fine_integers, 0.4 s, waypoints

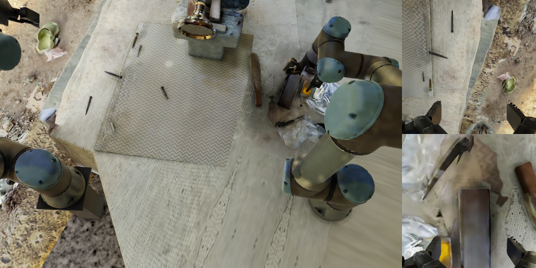R 431 -371 89, 2 13 -99, 40 91 12, 87. L 379 532 405, 47 0 -88, -1 100 0, 87. Camera -295 -17 1115, 43 1 -90, 5 -100 1
43056,-37096,8934,-6458,-30572,-2030,8738,37936,53186,40495,-99,26520,-3,8690

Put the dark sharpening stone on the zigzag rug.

42906,-36876,8554,-6504,-30520,-1994,8620,37936,53186,40496,-99,26520,-3,8690
